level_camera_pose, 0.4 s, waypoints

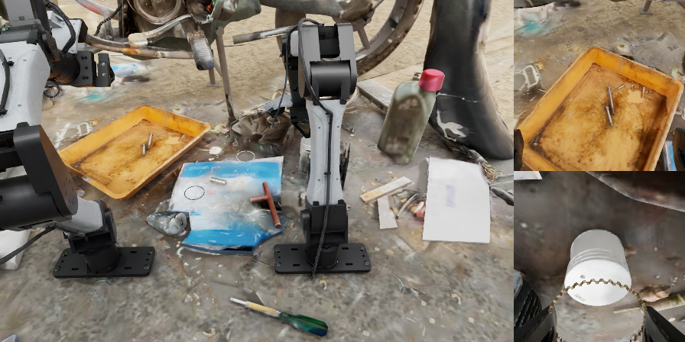R 136 545 833, 21 98 1, 14 -4 99, 55. L -374 332 721, 1 57 82, 100 -1 0, 98. Camera 636, -1 65 76, 100 1 0
R534636458521598501514496599055 L406583430501557582600499500098

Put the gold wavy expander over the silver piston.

R535641458520598500514497599050
